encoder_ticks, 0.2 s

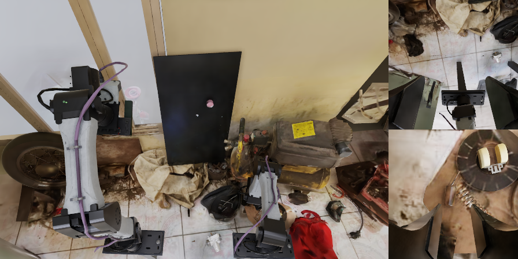R joints -9 195 82 43 43 62, 278 -369 62, 14 -71 -69, -98 -20 0, 41. L joints 11 85 109 -87 6 10, 271 270 778, 48 -1 -88, -2 -100 0, 87. Camera -116 13 1379, 56 1 -83, 3 -100 0
1947,4262,2977,2537,2538,2748,41,2173,3010,3293,1057,2115,2165,87

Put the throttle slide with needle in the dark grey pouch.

1956,4269,3012,2479,2548,2792,35,2173,3010,3293,1057,2115,2165,87
